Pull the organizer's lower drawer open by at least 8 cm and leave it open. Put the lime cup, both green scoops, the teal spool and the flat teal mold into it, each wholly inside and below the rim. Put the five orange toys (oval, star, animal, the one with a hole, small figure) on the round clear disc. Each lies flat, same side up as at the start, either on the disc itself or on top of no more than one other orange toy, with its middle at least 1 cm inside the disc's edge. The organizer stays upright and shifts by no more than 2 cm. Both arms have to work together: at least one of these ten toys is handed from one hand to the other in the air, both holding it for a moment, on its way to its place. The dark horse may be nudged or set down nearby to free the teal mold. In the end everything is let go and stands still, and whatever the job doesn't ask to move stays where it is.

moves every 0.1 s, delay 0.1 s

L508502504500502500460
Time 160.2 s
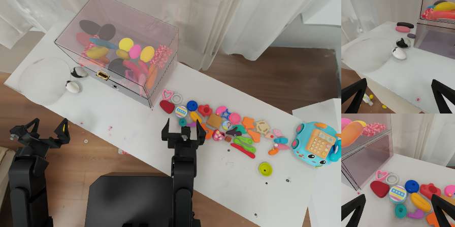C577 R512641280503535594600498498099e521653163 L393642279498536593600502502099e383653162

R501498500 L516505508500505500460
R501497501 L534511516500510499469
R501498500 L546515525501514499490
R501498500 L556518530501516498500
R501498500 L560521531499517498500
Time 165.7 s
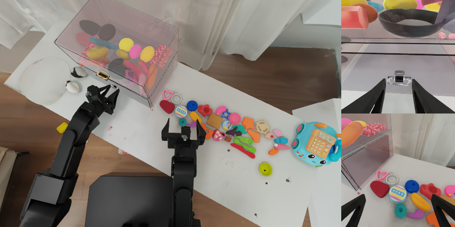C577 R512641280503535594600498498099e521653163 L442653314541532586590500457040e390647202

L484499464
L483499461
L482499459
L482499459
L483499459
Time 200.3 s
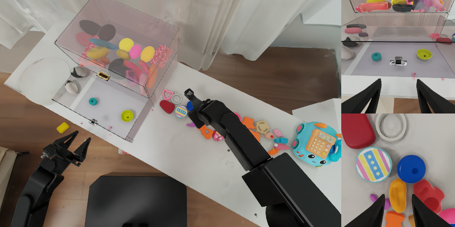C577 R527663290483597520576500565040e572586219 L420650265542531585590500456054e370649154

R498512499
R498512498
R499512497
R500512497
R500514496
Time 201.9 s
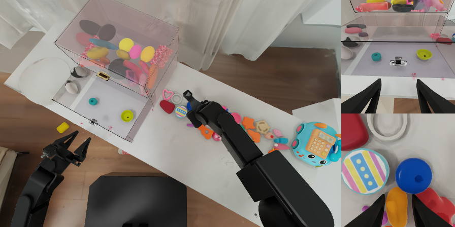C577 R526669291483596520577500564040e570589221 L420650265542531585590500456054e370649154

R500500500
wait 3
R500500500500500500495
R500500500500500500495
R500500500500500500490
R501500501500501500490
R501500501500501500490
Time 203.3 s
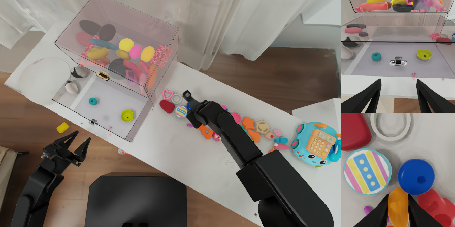C577 R526669291483596520576500565028e570589221 L420650265542531585590500456054e370649154

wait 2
R502487503502501500500
R502474506503501501500
R497463502503500502500
R494455498503501502500
R481463485502502501500
R467473473501502501500
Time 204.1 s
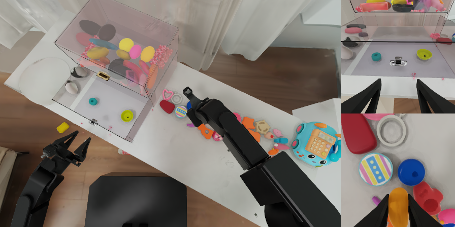C577 R525660291485597522579498562028e572586219 L420650265542531585590500456054e370649154

R449486458500501503500
R443495450499502503500e498521493
R441500445498502502500e492528497
R437498447499502503500
R438499456501499504500
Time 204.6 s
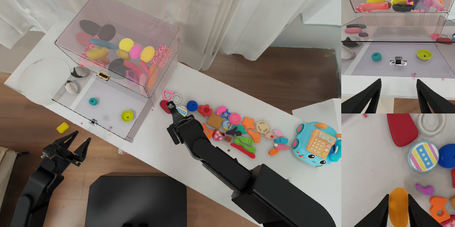C577 R504657271490597522587497549028e571593217 L420650265542531585590500456054e370649154

R449505463501498504500
R472519473
R484526484
R495523493
R499520498
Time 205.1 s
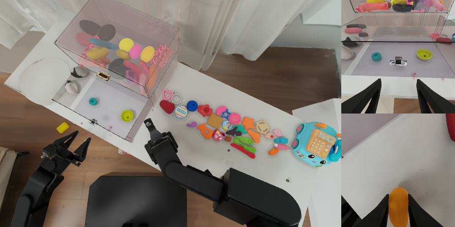C577 R490664260486596523586500551028e564603220 L420650265542531585590500456054e370649154

R501513500
R501508500
R500503499
hold
hold
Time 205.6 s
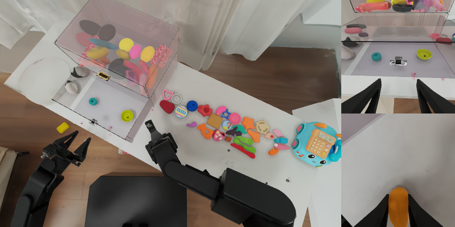C577 R490668261487596523586500550028e564605219 L420650265542531585590500456054e370649154

hold
R499500499500500500516
R499500500500500500516
R499500500500500500512
hold
hold
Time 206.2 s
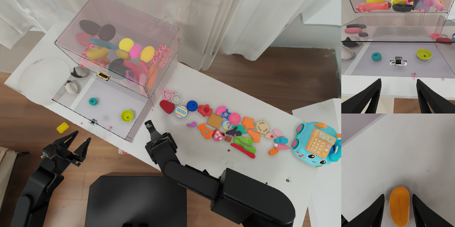C577 R490668261487596523586500550042e563605219 L420650265542531585590500456054e370649154

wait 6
R501488503501500501500 L507497498
R501477506503500501500 L514494495499502501500
R507468506503500501500 L531483488499505502500
R511460507504499502500 L546474484499507501500
R532468506503498502511 L559464481499508499500
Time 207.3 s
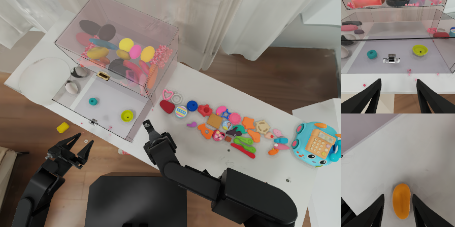C577 R489662261486596523586500552042e565602218 L425649262543537582588502453054e372649155

R546479502502497502511 L560461481499509500500
R564491503503498501507 L561457483501509500500
R570497502503497501500 L560457483501509500500
R576503501502499500500 L561459481500509499500
R579505503501500500500e527472456 L560458482500509500500
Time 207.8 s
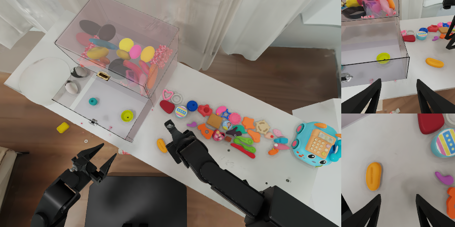C577 R510656261477594526579502562053e581588205 L452637251552546572580502440054e387654161

R577501504502499500500e521473461 L558462483499509499500
R579499507503500501500 L557466486500508499500e538500535
R580497507503500501500 L548489495499507500530e519498533
R583497508503501500500 L543507503500509502530
R582496508503501500500 L532538516496507503518
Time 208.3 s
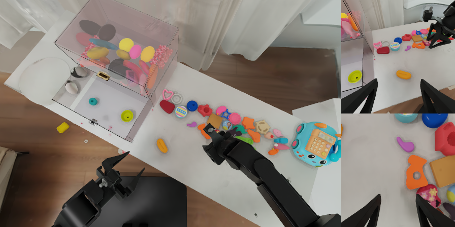C577 R541658261469591527571504570053e589576190 L476626244560549563572502430073e403655174

R583495509504500499500 L530551521496507503500
R584493511505500500500 L524560524495506505500e486496527
R585492511505501500500 L520561524495505504500e486495530
R583494511504502500500 L512557520498504506500
R577495511505502500500e495512514 L508552513496503505500
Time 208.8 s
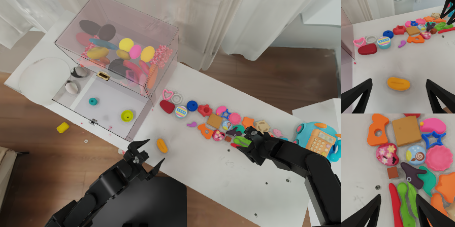C577 R575658261463589527563503577053e590573188 L489648254565552555565500424082e401654183

R555502513505502501500e492516519 L505535506497502503500
R539505513504504503500 L502522505
R522509505 L500509503e491497512
R510505507502504501500 L499505502e490496514
R503501502 L499502503
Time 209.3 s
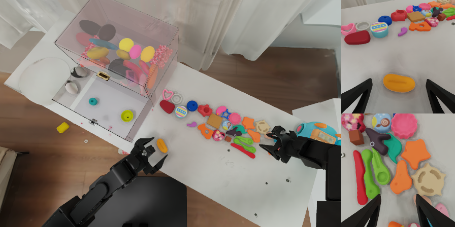C577 R595661264462587531563501577053e587578195 L491660255565555552563499423082e399653185

R502500501 L500501503
L501500502
L501500502
L500500502
hold
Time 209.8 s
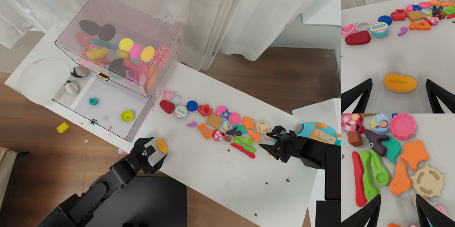C577 R595661264462587531564500577053e587578196 L491660256565556552563500422082e398653187

hold
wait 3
L502502502
L504503503
L506504504
L508503503
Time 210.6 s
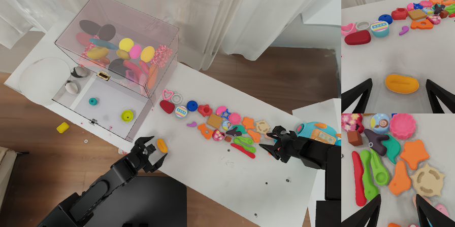C577 R596661264462587531564500577053e587578196 L491661257564556552563500422082e398652188

L508501502e501497510
L509500502e501497511
L510499502
L506505504
L507505502
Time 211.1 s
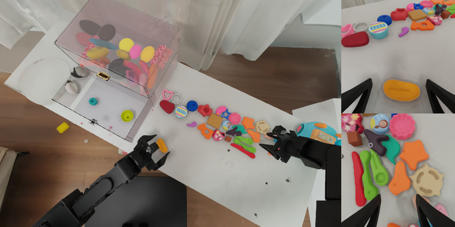C577 R596661264462587532564500577053e587578196 L493663259564556552563500422082e398651192

L508503503
L510501503e504497510
L512500503e505496511
L511499501
L506503500
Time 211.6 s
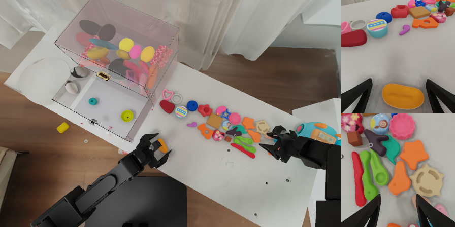C577 R596661264462587532564500577053e587578196 L495666261564556552563501422082e398650195

L506504499
L507505498
L507505498
L507503498e501498506
L507505497e500498507
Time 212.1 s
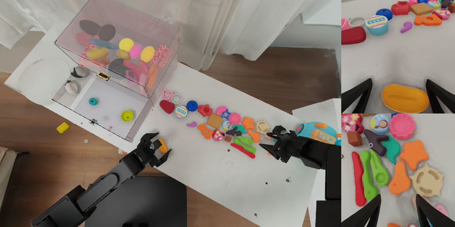C577 R596661264462587532564500577053e587578196 L495668261564556553564500423082e398650196

L505507498
L501507499
L499506499
L499506499
L499506499
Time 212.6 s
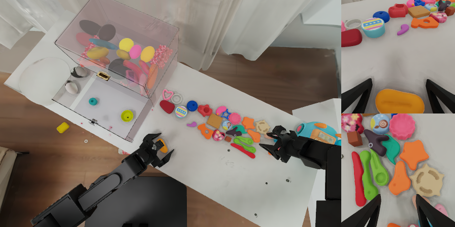C577 R596661264462587532564500577053e587578196 L498668261565554553563500422082e399650197

L499506499
L499506499
L499506499
L499506499
L500500500500500500500
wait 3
L500500500500500500495
L500500500500500500495
L500500500500500500490
L499500501500500500490
L499500501500499500490
L499500501500499500490
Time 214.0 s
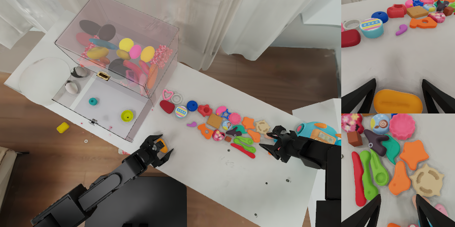C577 R596661264462587532564500577053e587578196 L498668260566554552562500422069e399650197

L499501501500500500490
L499501501500500500490
L498501501500499500490
L498501501500499500490
L499500501500500501495
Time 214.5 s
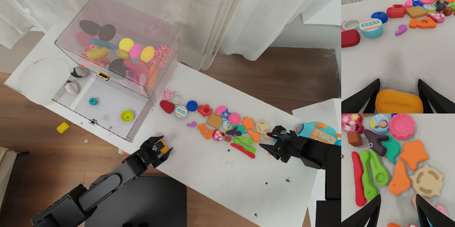C577 R596661264462587532564500577053e587578196 L498668260566554552562500422058e399650198

L499501500500500501495
L499500500500500500495
L500500500500500500505
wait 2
L500488502501499499500
L500476505502499498500
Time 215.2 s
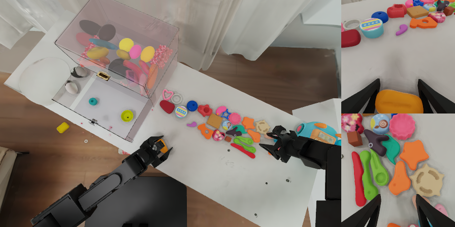C577 R596661264462587532564500577053e587578196 L498668261566555552562500422058e399649198

L499459504502500498500
L501445501503500497500
L496430498505500495500
L490428492504499495500e494496509
L483426487504499495500
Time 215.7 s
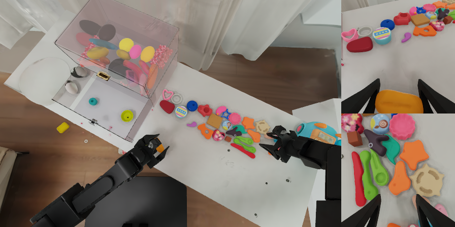C577 R596661264462587532564500577053e587578196 L493655261562558553565500424058e398649199

L478426483505499496500
L472434487504497496500
L466442494505496496500
L454460510505492497500
L447471519505490497500
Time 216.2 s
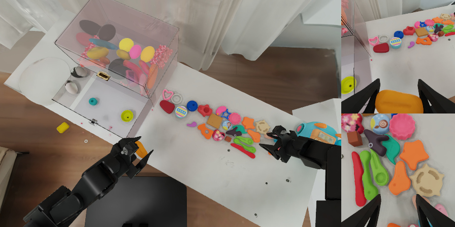C577 R596661264462587532564500577053e587578196 L479632257557558557571499430058e392648201

L442483524504489498500
L442485525504489498500
L441487526503488498500
L442487526503488498500
L443487526503489499500
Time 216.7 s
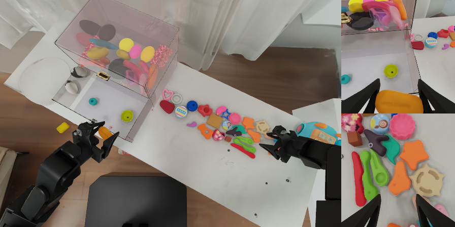C577 R596661264462587532564500577053e587578196 L449630271544558569585500447058e375645199

L443488527503489499500
L442489529503488499500
L441493530502487500500
L441495530502488500500
L442495530502488500500
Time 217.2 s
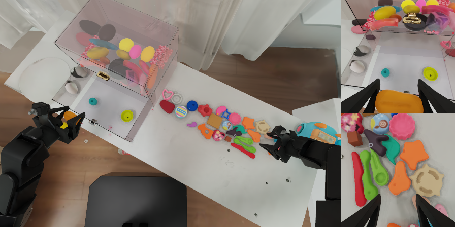C577 R596661264462587532564500577053e587578196 L420628284528556578594500466058e361640196

L440495530501487500500
L443495529501488499500
L441494530501488500500
L441496530501488500500
L442499531501488500500
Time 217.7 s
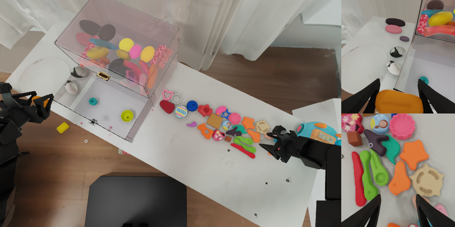C577 R596661264462587532564500577053e587578196 L390627299510555583599501488058e352634197

L444504530500488500500
L447514530500488500500
L450522530500489499500e502496511
L452532530499489499500
L453536531499489499500
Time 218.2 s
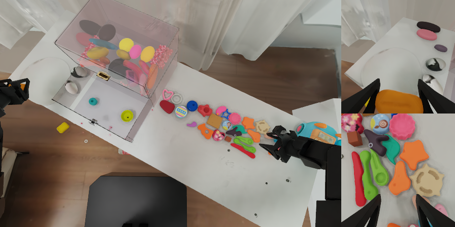C577 R596661264462587532564500577053e587578196 L361633313492554584600501509058e349629201

L458538531499490499500
L460539531499490499500
L469540529498492498500
L477541527498493498500
L489539523499496499500
